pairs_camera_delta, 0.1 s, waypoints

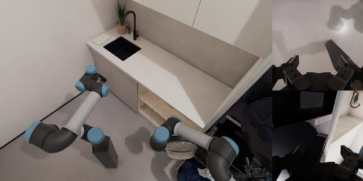R 746 427 956, -6 -97 24, -99 9 11, 85. L -318 26 1279, -2 60 80, 76 53 -38, 85. Camera 2114, 0 -59 -81

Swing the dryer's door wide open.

R: position x=-24 y=+4 z=-9 rotation rx=-0.1 ry=+0.0 rz=+0.1 | L: position x=+0 y=+0 z=+0
